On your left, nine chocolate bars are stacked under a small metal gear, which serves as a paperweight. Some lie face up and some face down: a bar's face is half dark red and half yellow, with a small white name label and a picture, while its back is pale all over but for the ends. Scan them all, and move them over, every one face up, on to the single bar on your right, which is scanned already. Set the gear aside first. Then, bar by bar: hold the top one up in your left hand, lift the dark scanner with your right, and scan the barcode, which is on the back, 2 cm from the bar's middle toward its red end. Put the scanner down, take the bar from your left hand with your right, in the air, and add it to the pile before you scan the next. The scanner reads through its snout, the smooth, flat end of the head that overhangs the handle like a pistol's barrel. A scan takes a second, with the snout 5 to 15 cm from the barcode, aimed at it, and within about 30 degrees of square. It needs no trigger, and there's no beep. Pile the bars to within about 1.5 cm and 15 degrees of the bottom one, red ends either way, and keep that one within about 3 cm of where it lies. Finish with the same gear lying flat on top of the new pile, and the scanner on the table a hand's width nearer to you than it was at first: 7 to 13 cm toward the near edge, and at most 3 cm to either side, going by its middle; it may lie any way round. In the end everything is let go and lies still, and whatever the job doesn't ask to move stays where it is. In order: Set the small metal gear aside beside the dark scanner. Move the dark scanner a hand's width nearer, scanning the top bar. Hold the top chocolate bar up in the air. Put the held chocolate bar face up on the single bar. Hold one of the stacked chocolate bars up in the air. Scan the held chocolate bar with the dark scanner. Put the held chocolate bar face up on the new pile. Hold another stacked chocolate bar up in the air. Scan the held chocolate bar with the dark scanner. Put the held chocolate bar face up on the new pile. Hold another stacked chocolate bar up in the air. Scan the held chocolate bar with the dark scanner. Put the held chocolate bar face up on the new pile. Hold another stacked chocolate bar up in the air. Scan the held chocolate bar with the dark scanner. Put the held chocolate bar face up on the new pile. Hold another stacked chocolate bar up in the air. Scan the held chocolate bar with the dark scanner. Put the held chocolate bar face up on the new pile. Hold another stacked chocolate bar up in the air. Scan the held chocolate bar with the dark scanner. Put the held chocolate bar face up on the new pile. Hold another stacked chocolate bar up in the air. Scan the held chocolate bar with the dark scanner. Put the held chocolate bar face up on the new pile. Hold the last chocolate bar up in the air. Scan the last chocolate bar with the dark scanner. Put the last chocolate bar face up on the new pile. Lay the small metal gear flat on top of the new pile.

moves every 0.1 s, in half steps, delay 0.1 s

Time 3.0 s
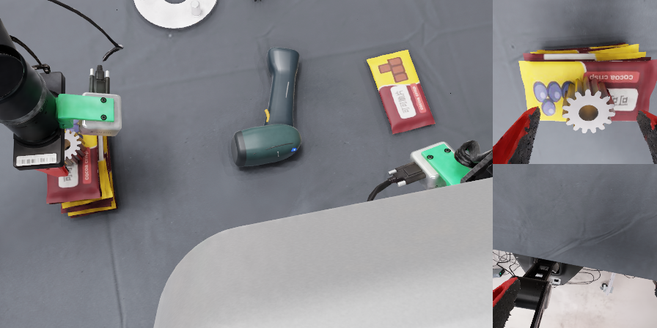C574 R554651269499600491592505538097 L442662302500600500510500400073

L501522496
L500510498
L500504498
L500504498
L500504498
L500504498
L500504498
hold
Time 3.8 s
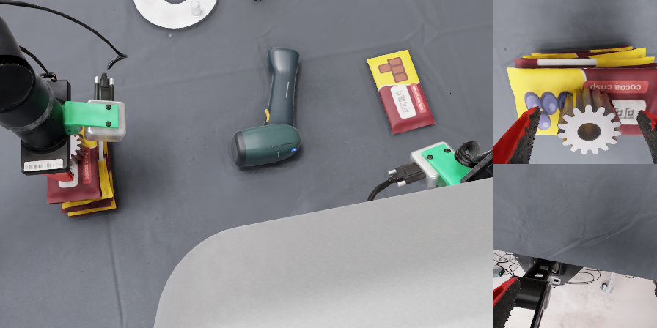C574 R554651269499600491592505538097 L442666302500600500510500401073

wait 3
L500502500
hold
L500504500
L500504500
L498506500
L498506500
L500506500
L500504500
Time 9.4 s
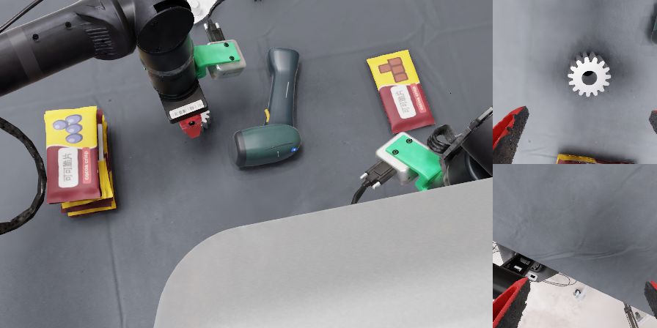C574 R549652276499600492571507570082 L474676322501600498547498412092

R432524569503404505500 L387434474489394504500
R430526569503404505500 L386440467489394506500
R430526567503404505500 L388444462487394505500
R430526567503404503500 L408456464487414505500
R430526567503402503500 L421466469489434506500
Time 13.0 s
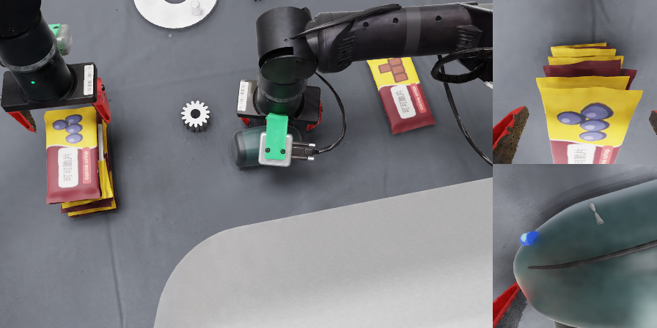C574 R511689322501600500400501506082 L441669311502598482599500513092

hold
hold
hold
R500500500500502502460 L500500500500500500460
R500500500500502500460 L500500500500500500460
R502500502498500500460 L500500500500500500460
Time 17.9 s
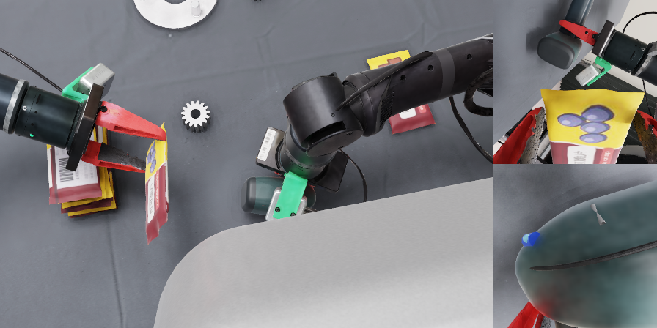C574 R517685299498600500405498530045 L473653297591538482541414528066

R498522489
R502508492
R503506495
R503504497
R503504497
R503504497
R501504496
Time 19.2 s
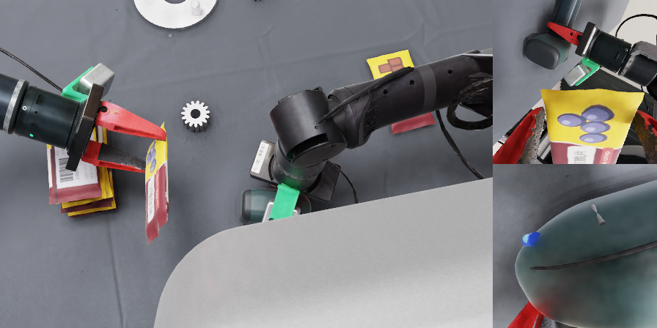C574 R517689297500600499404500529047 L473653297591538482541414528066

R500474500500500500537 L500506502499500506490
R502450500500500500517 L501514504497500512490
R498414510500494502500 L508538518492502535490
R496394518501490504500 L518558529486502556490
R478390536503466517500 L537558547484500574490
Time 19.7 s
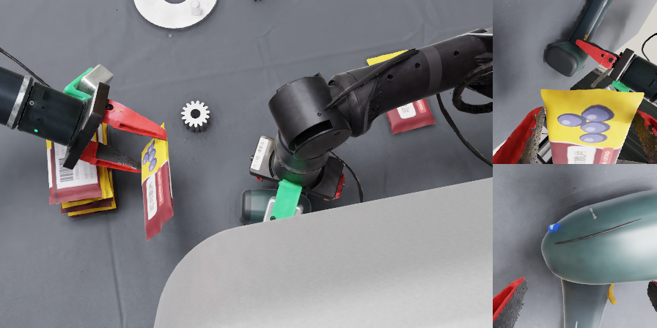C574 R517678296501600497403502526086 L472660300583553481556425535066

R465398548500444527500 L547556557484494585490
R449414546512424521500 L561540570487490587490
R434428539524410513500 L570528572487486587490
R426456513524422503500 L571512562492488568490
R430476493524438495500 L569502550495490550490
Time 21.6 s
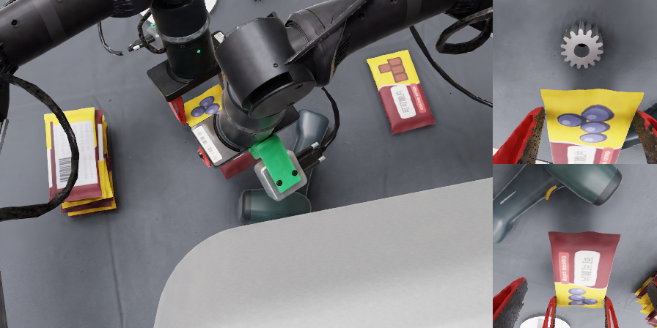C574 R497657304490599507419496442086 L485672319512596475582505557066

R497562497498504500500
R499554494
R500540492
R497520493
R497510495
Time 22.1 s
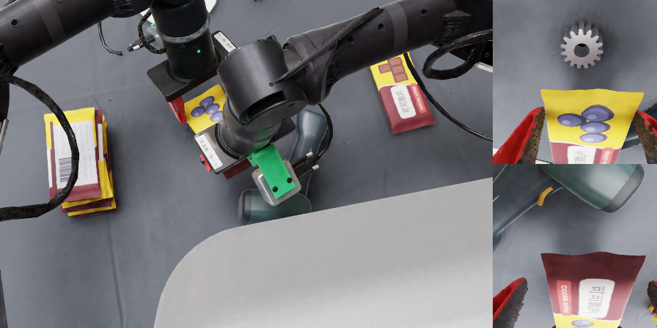C574 R497668305490599507417496444086 L486672319512596475582505557066

R497504497
R498502498
hold
R499502496
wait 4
R500500500500500500460
R500500500500500500460
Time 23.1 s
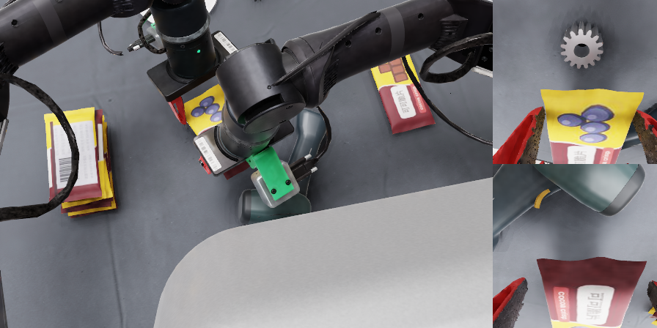C574 R497668305490599507417496444080 L485672319512596475582505557066

R500500500500500500460
R502500500500500500460
R502500500500500500460
R502500502500500500460
hold
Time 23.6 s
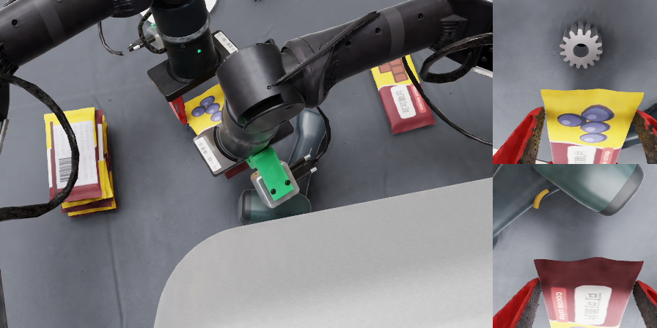C574 R497669304490599507417496444065 L486672320512596475582505558066

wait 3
L500500500500500500527
L500498500500500500527
L494476507500502500523
L491454512500502498505
R507500504 L463450509504510499500
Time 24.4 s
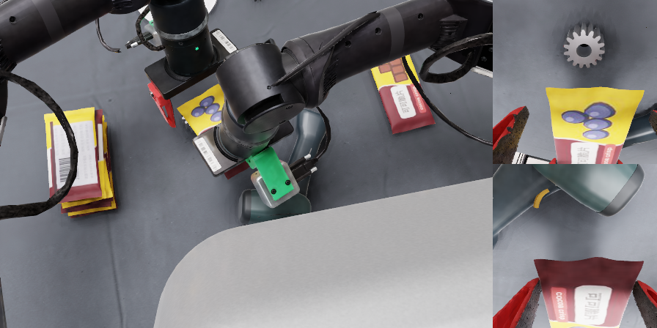C574 R497669304490599507418496444065 L485670320511596474582506557092

R515500505500504500490 L437462499509518498500
R555502522502510500490 L392478481509528498500
R588506537504512499490 L361486470511536498500
R627510556506518499490 L346488467513536499500
R646512564507522497490 L344488466513536499500
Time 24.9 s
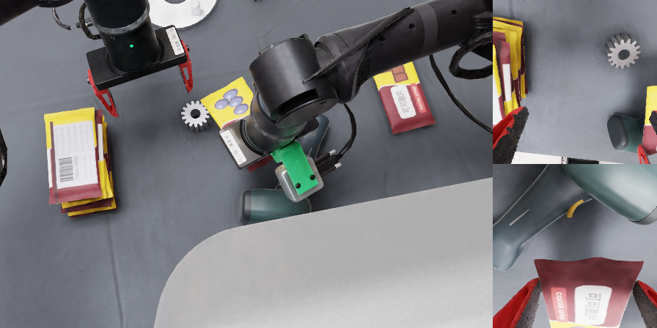C574 R507669308490599509415496447065 L465662317508597479595500533092

R658512567507526497490 L373490471508526500500
R659512569506526499490 L403492477506518499500
R656510564506524499490 L450496487504510499500
R654510562508524500490 L479498493
R623508547506518499490 L494500499
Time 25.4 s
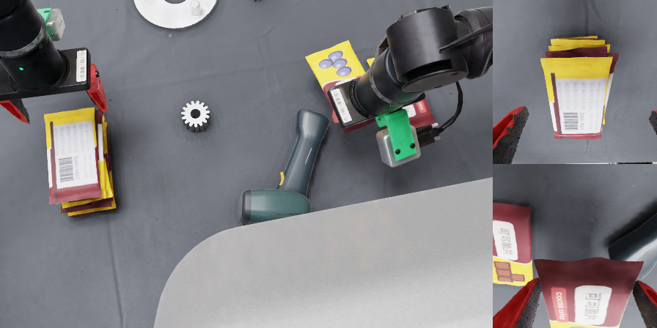C574 R541671323493598516408500462065 L442660311504598483599498514092

R597506535504516499490
R551502519502508500490
R523502509
R503500503
R500500500
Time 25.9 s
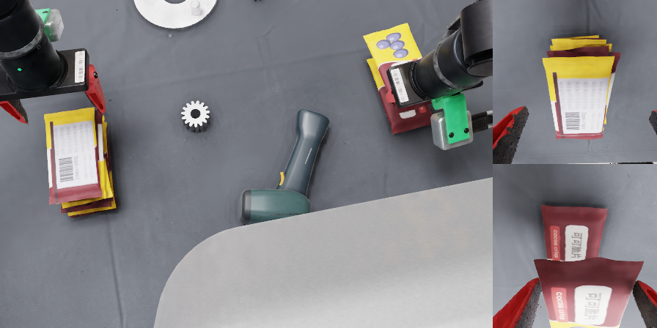C574 R557672329495598519405501469065 L442660311504598483599498514092

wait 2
R504506499500502500490 L500518502
R509512498500504500490 L498534502500498502500
R517540497500508500490 L498552500497496503500
R525564497500508500490 L498564500495494503500
R520570492498506500490 L502552500496496501500
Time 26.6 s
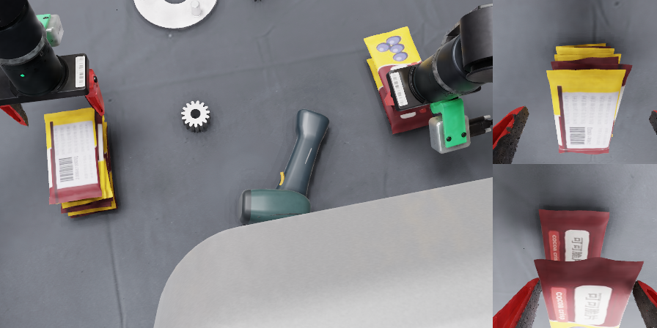C574 R557676329494598520404500471065 L440666312503599484599500515092

R514564491 L504536501
R506542493 L504518501
R503524497 L504510501
R498510498 L504506499
R498504500 L504504499
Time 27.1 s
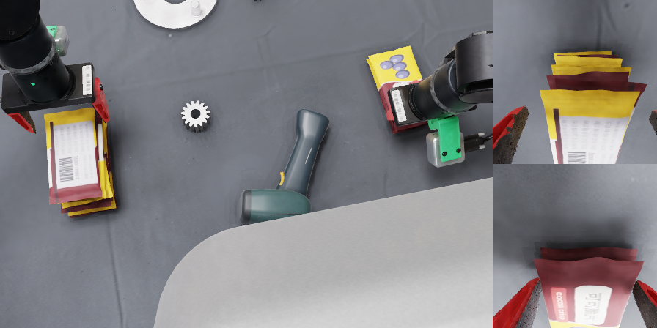C574 R561687328495598520403501474065 L440672312502598483599500516092

L504504501
L502504500
L502504498
hold
hold
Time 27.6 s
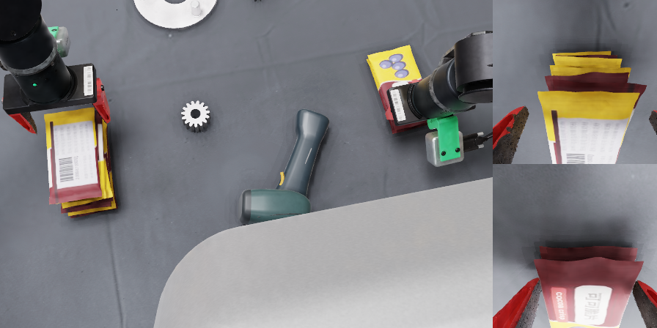C574 R560687328495598520403501474065 L440672312502598483599500516092

hold
hold
R500500500500500500521 L500500500498498500460
R500500500500500500521 L500500500498498500460
R500500500500500500517 L500500500500500500460
L500500500500500500460
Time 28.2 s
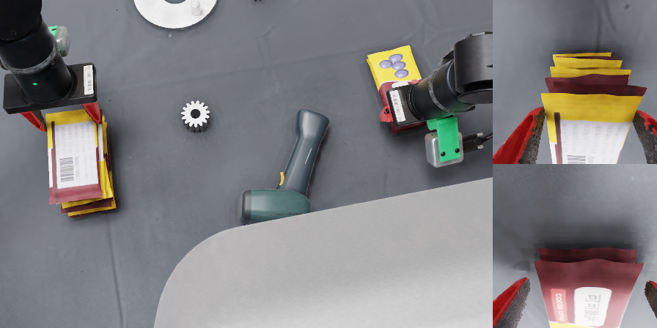C574 R560687328495598520403501474084 L440672313502598483599500517065

L500500500500500500460
L500500500500500500460
hold
L500490500
R500496502 L500482500
R498474500 L503462507507494504490
R495452497498502500500 L507444514515488505490
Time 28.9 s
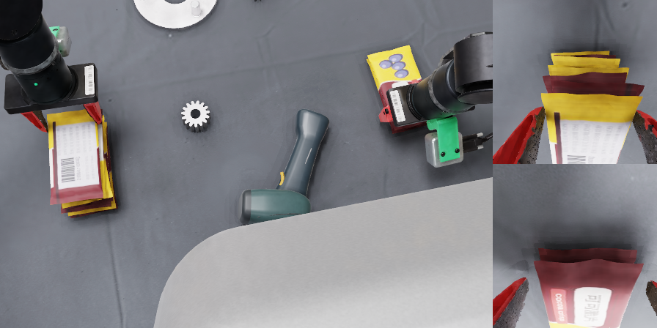C574 R560687328495598519403501474085 L441671312503598483598500518065

R467446481496512501500 L516450538539474510490
R441448469493520503500 L524466558558458515490
R398454441487526505500 L537474565572452509490
R373456426483534504500 L545474569581448505490
R356456416481532504500 L547474567583452495490
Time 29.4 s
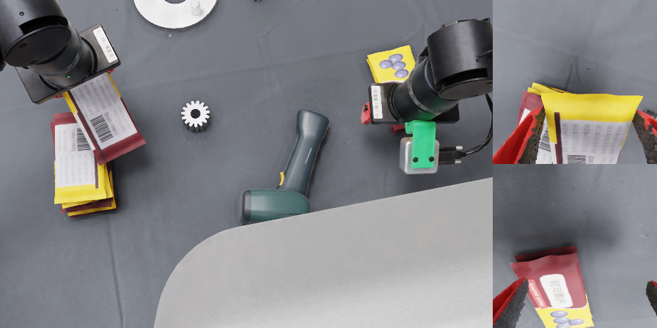C574 R549677319498599511400498497085 L447661326491596528585493552065

R355454414483532503500 L552482562582456489490
R367458422485528501500 L546486553570464486490
R380462429486524499500 L550490543561474484490
R420474454492514498500 L533494526537486490490
R452482475498504500500 L523502509515496495490
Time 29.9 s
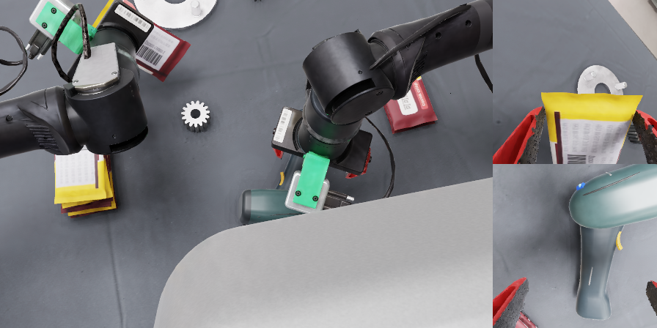C574 R520668300498600496404499527085 L456656342480562575560447560066

R484492490 L507500504506498499490
R498496500 L501496504
L500496502
R502498502 L500496502
R502498502 L500496502
R503498503 L500496502
R502498502
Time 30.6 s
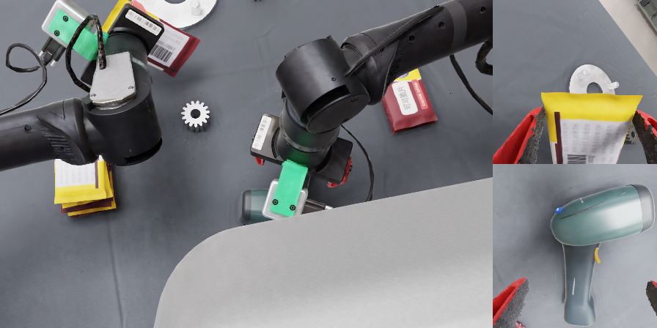C574 R516667297498600495404500529085 L458657342480559578559444558066

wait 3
R502514500
R502526500
R502560500
R503590495
R504596489
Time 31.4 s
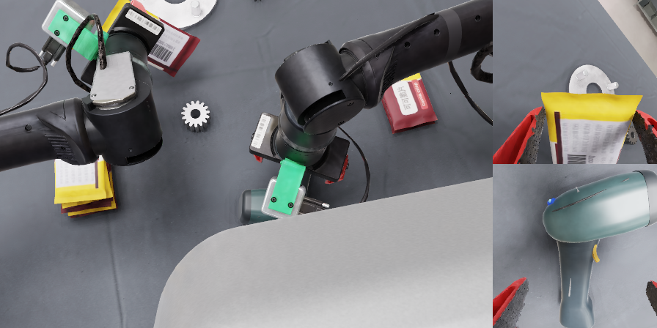C574 R516673300498600498404498529085 L458657342480559578559444558066

R505588485495500497500
R503562486
R499542485
R496522489
R497512493
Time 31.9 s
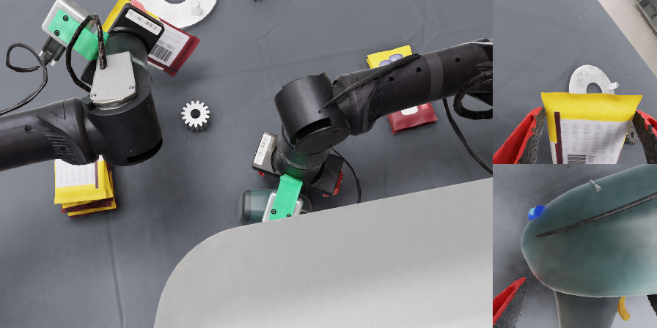C574 R517688299500600496405501530085 L458657342480559578559444558066

R497506495
R497504495
R497502495
R497502495
R497502495
R499502496
hold
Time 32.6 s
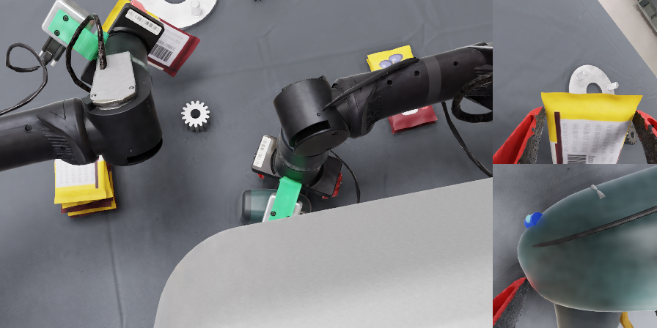C574 R517689298500600496404501529085 L458657342480559578559444558066

hold
hold
R500500500500500500460
R500500500500500498460
R500500502500500498460
R498500500500500500460
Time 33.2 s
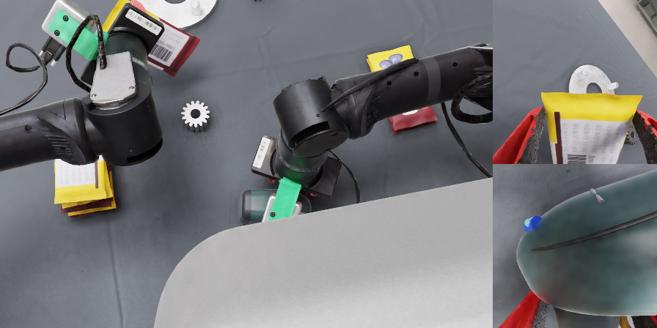C574 R517689298500600496404501529048 L458657342480559578559444558066

R500500500500500500460
R502500500500500500460
R502500500500500500460
R502492502
R500484500
R491458502493512503490
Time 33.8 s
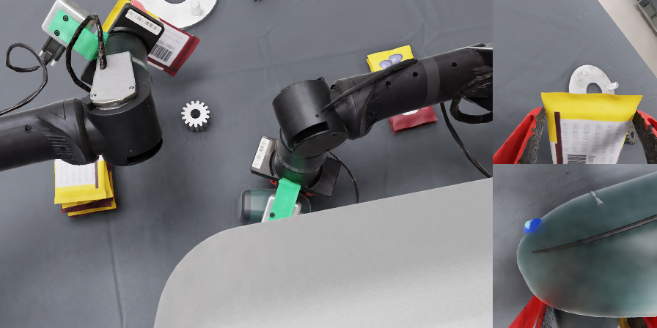C574 R517689298500600495404501529044 L458657342480559578559444558066

R485432505487524505490
R464418523476550507490
R453416529461570508490
R445418535453580502490
R444414533448582495490
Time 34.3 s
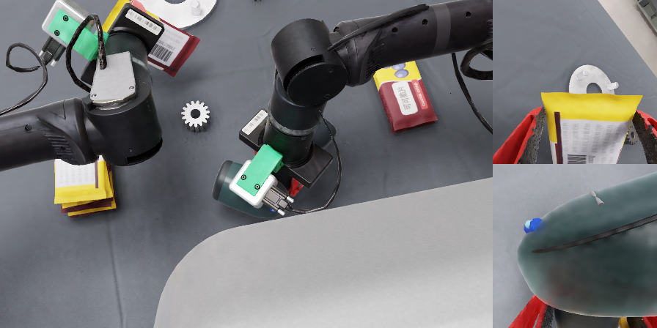C574 R510675296491595470424512563044 L458657342480559578559444558066

R442418533445578488490
R440420524444570486490
R451440518458550487490
R465456513472532490490
R481474504485514495490
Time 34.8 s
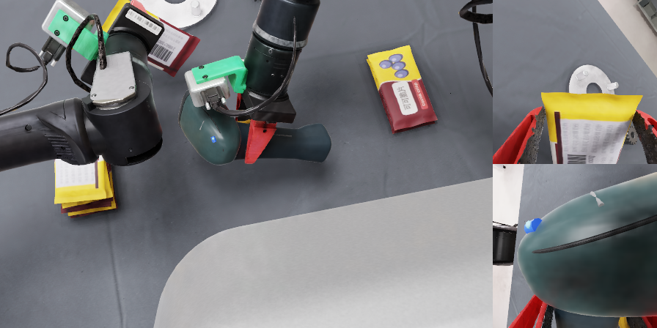C574 R499659301474577441474553581044 L458657342480559578559444558066

R489486502496504501490
R496490501
R498490502
R500490502
R500490502
R500494502
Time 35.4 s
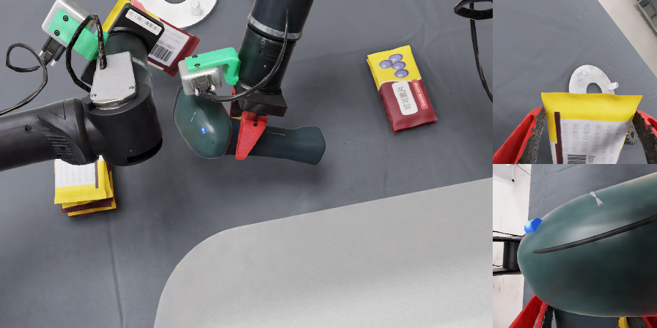C574 R498657301473574439478557579044 L458657342480559578559444558066

R498496502
hold
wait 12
R504504501504496501490
R506508499508492502490
R522528494528470510490
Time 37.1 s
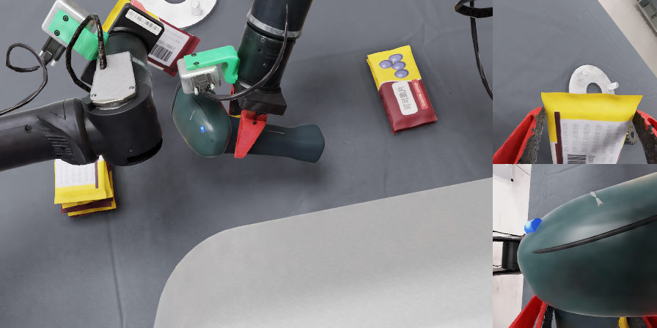C574 R497657302473575440476556580044 L458657342480559578559444558066

R537546491546452516490
R550560486556436514490
R558572486561426513490
R561576480556418504490
R562578479554416497490
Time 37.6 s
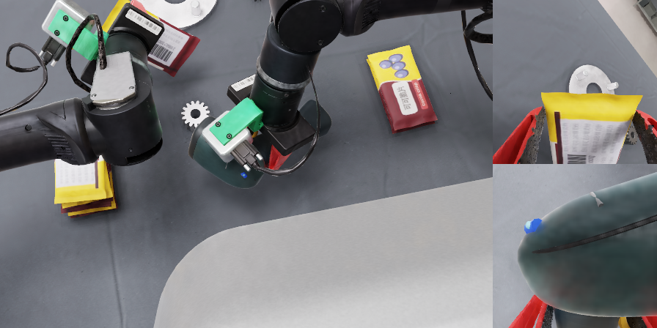C574 R507669301486594470429512570044 L458657342480559578559444558066

R550582476542430493490
R540588476530444492490
R525574481516468493490
R515556479503488495490
R506530491
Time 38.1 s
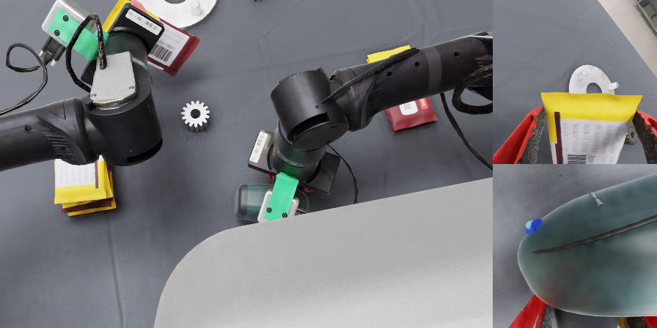C574 R516686298499600495405500530044 L458657342480559578559444558066

R505516497
R502508500
R502506500
R502506500
R502506500
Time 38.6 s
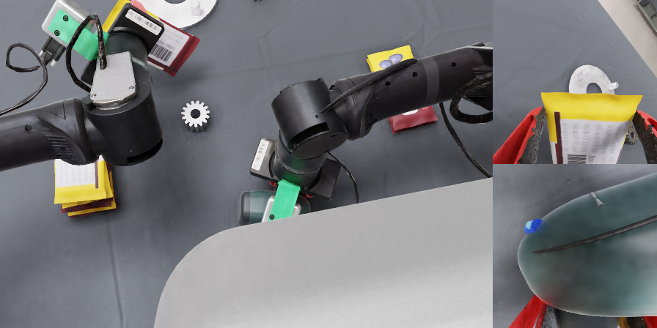C574 R517688297500600495404501529044 L458657342480559578559444558066

R500504500
hold
hold
R500502500500500500540
R500500500500500500540
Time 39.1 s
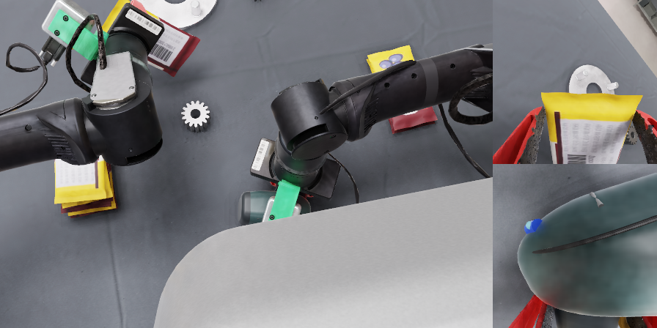C574 R517688297500600496404501529047 L458657342480559578559444558066

R500474500500500500538 L502496498497506497490
R500450500500500500518 L507494495493512496490
R499416506503500505500 L519478490481532486490
R498396510504500509500 L528466484468548477490
R494396511511502533500 L527448481463554463490
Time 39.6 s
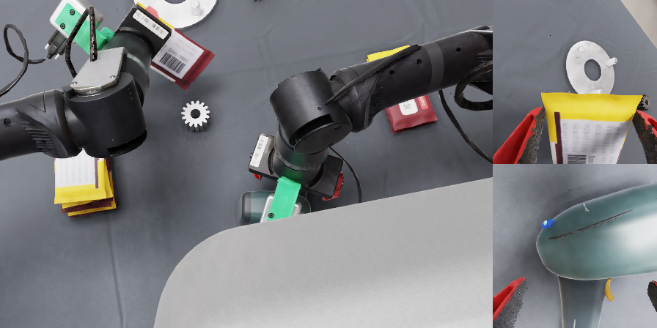C574 R516679296499600495404500529087 L464657339498569572565446554066

R491404514517506555500 L529446480460554450490
R497406512517508573500 L529450480462544441490
R502406511516512585500 L533454480463536433490
R509404508516512589500 L541464478471532426490
R511408506516512587500 L546470477474530419490
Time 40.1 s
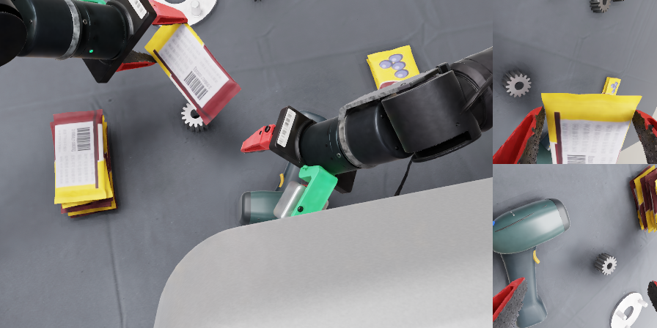C574 R508653297441580509424441528087 L477646331561572532559431542066

R514424501511510580500 L551484470482530414490
R511434496508508575500 L560492468489534410490
R513460497505506552500 L565498463502538406490
R512484492502504531500 L567504463510540408490
R507496495499502514500 L560510470513534429490
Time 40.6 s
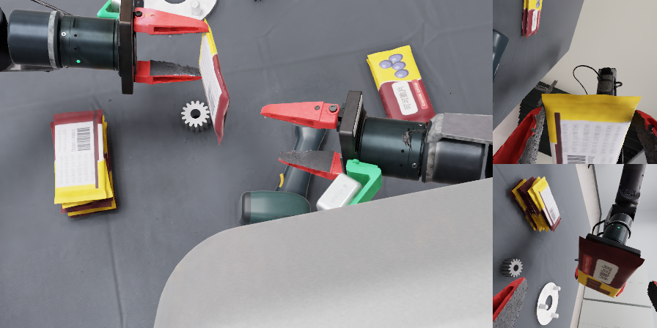C574 R508634298406527520477405522087 L488639322600509500509405531066

R505506495 L558510480517526448490
R503504497 L539502488510516472490
L525498499503506488490
L508496502
L497498503
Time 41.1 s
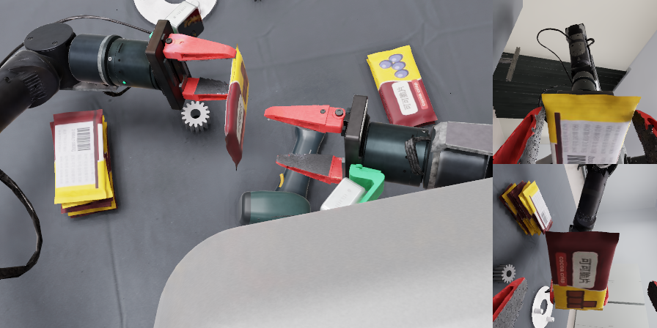C574 R507633297405523520482404523087 L497641318596479482483404523066

L498498502
L498498502
hold
hold
hold
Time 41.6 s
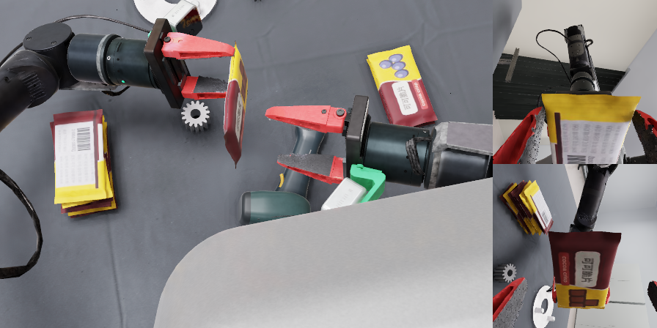C574 R508633297405523520481404523087 L497641318596478483482404523066

R487502501
R472506504
R452508504
R440510503
R447504499
R460502496
R478500497
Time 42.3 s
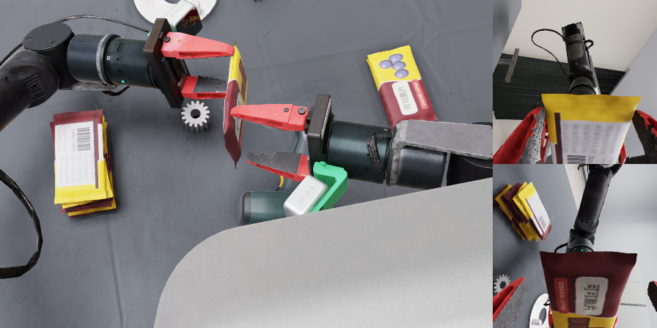C574 R498635298405523520481405523087 L497641318596478483482404523065

R491500502
R496500501
hold
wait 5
R500498502500502500460
R500498502500502500460
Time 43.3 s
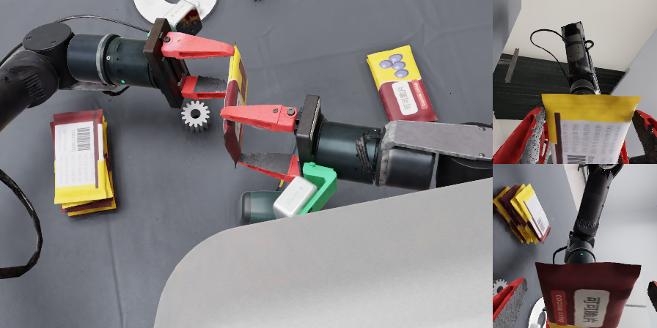C574 R497636298405523520481405523080 L497641318596478483482404523065

R500498498500500500460
R500500498500500500460
R500498498500500502460
R500500500500500500460
hold
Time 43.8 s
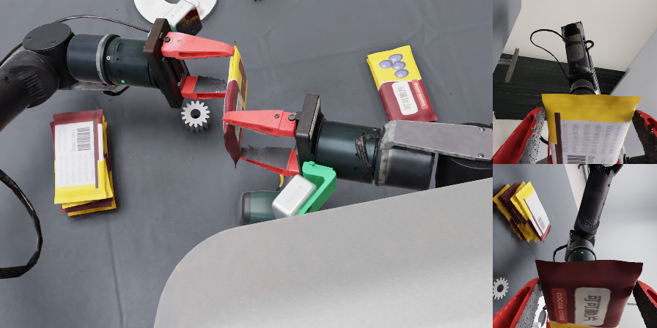C574 R497636298405524520481405523065 L497641318596478483482404523065

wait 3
L498500500500500500527
L498500502500500500527
L472506504500500502522
L447514509499500504505
R509504504501500494490 L433524506500504527500
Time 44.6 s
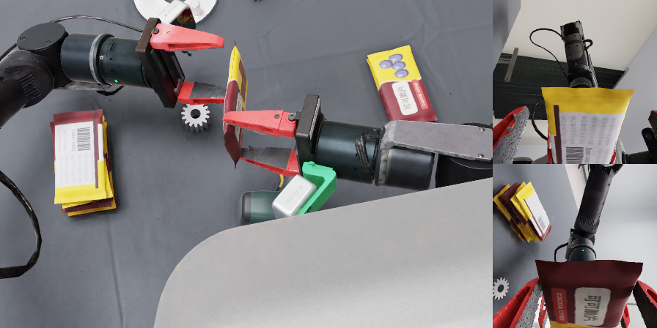C574 R497636298405524520481405523065 L493642319596478483482404523091

R519510508504500489490 L434528500500508547500
R555528528513500466490 L421524495503510570500
R591544544522500447490 L404530492506510587500
R619550564526496434490 L393528491508506596500
R632556571526492426490 L393526493508504596500
